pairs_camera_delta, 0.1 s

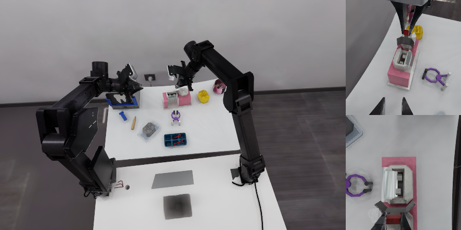R 30 -149 938, -48 48 74, -17 -87 46, 13. L -147 -126 846, 77 -7 63, 41 81 -42, 14. Camera 931, -2 -46 -89

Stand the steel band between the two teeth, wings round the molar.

R: position x=+2 y=+1 z=+7 rotation rx=+1.1 ry=-0.4 rz=-0.4 grip=-13 | L: rotation rx=+0.1 ry=+0.1 rz=+0.0 grip=-1
